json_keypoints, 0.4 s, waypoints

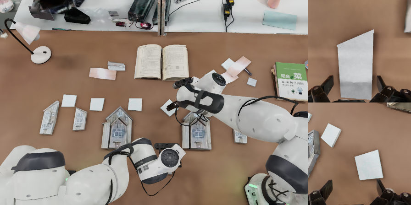R 400 -76 95, -1 45 -89, 52 -76 -39, 87. L 95 -38 12, 1 1 -100, 4 -100 -1, 87. Camera 1 4 1129, 38 2 -93, 3 -100 -1
{"right": {"points": [401.6, -130.2, 201.7, 372.5, -35.1, 115.7, 427.9, -116.9, 73.6]}, "left": {"points": [94.7, -39.0, 131.9, 97.2, -91.8, 11.5, 93.4, 15.5, 12.3]}}

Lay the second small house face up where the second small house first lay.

{"right": {"points": [395.0, -157.0, 203.9, 371.5, -39.8, 149.1, 415.0, -111.6, 82.1]}, "left": {"points": [95.8, -40.1, 130.9, 96.8, -65.9, 10.8, 94.7, -13.2, 11.0]}}
